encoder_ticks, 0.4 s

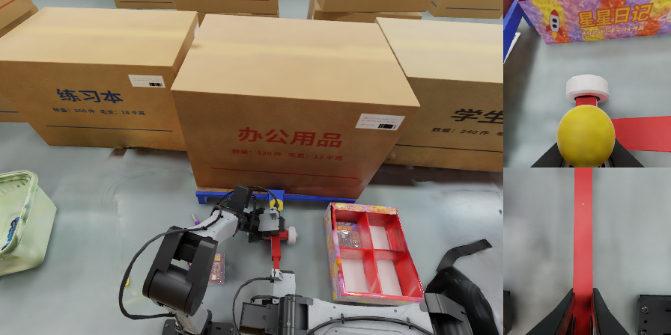R joints 86 70 45 -63 18 84, 68 -20 91, 32 1 -95, 2 -100 0, 16. L joints -16 96 49 -16 45 65, 296 -13 80, 10 -77 -63, -99 -1 -15, 19. Camera -57 55 863, 62 2 -79, 5 -100 1
3023,2843,2560,1332,2258,3004,16,1861,3136,2605,1864,2564,2786,19

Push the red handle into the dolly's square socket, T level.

2978,2841,2529,1395,2283,2933,0,1861,3136,2605,1863,2564,2786,0
